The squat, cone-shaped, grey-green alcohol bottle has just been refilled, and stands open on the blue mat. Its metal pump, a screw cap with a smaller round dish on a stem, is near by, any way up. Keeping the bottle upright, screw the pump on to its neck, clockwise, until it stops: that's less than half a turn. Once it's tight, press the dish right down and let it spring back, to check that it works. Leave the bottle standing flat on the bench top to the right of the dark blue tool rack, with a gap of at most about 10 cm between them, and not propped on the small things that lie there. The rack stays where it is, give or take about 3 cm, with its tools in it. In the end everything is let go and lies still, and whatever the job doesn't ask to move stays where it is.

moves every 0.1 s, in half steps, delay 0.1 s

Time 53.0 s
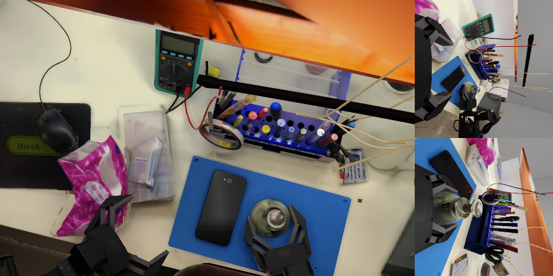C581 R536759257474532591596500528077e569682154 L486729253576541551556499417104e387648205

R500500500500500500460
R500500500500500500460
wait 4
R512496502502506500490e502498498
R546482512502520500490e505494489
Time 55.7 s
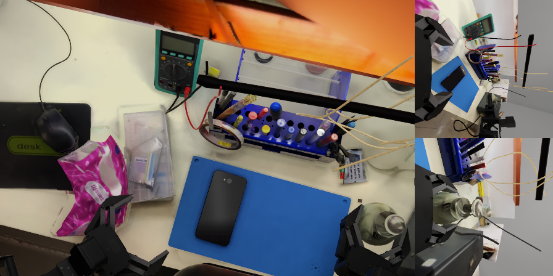C581 R585736255545532584588500453077e577673143 L486729253576541551556499417104e387648205

R500542544501506506490e505540552
R501556568501508508490e511554579
R506560588501508508490e514560601
R512556605503508504490e516558617
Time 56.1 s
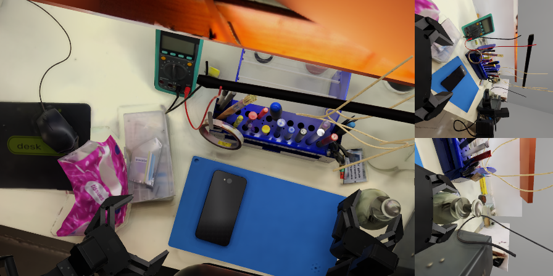C581 R586748266548535580585504447077e579681156 L486729253576541551556499417104e387648205

R523546614502510500490e517548629
R534532619501510496490e520536631
R546514615503508492490e519522625
R548500601503508492490e517510609
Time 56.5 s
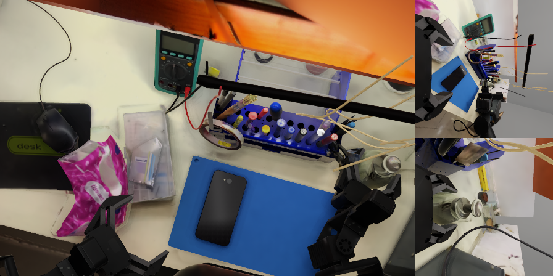C581 R594757286556534576580503440077e582688178 L486729253576541551556499417104e387648205

R543492579501508492490e513502583
R525490551501504494490e509500551
R507494523e503500522
R499500506
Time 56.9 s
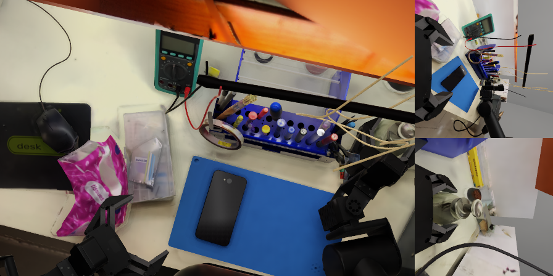C581 R600755297560531574578500437077e584689191 L486729253576541551556499417104e387648205

hold
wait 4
R494508501e501500508
R492522501500498502490e503498526
R498526502e505496538
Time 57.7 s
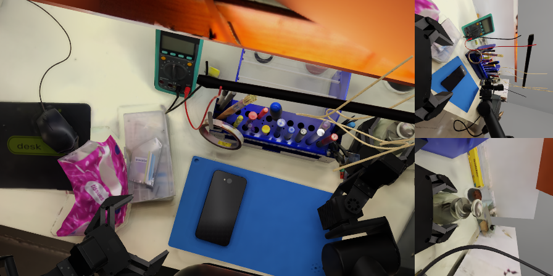C581 R599758297560532574578501437077e584689194 L486729253576541551556499417104e387648205

R504516503e506496533
R506504503e502498518
hold
hold
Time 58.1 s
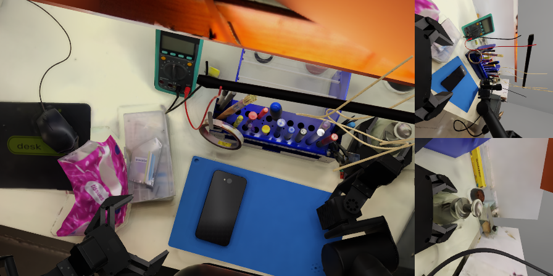C581 R600760297559532574578501438077e585689198 L486729253576541551556499417104e387648205

hold
hold
R502502500500502498516
R502502500500502498516
R500500500500500500514
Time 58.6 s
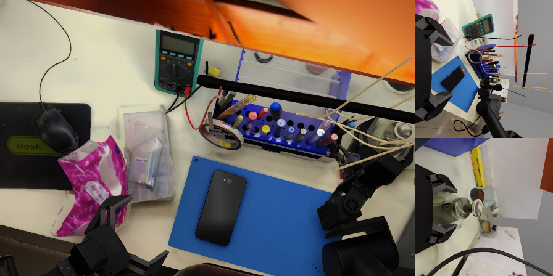C581 R600760297559531574578500437089e585689198 L486729253576541551556499417104e387648205

hold
hold
R498502498
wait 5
R490502489e498502486
R473502461499500504500e492504455
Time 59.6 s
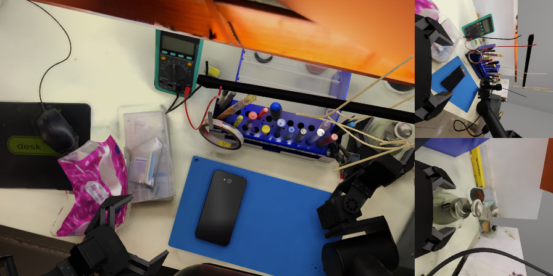C581 R600759297559531575578500438093e584689195 L486729253576541551556499417104e387648205

R462498428499500506500e489504415
R472486411e486500393
R492480412498504498500e486494399
R506480439e491492431
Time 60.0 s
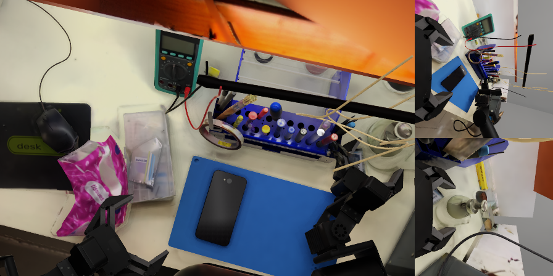C581 R593756283559531575579501438093e582689182 L486729253576541551556499417104e387648205

R508492471e498494468
R507498493
hold
hold
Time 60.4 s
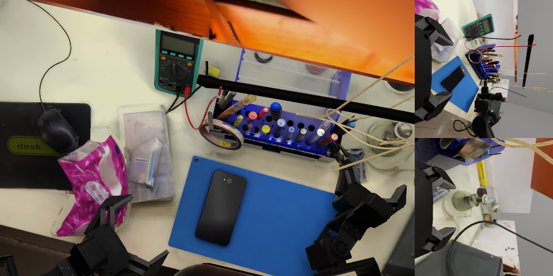C581 R594756279559532574578500437093e581688175 L486729253576541551556499417104e387648205

hold
hold
hold
hold
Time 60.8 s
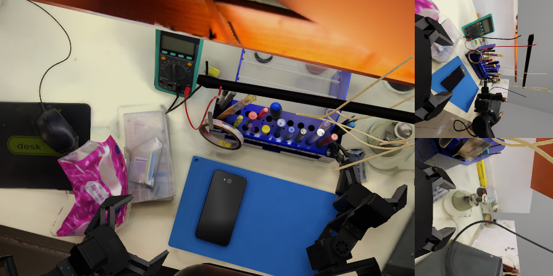C581 R594755279559532574578500437093e581688175 L486729253576541551556499417104e387648205

hold
hold
hold
hold
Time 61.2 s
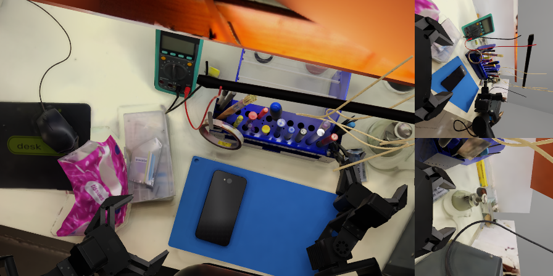C581 R594755279559532574578500437093e581688175 L486729253576541551556499417104e387648205

hold
hold
hold
hold
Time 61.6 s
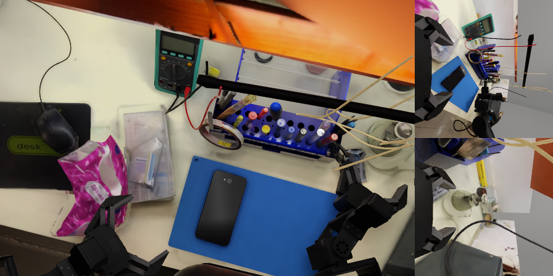C581 R594755279559532574578500437093e581688175 L486729253576541551556499417104e387648205

done
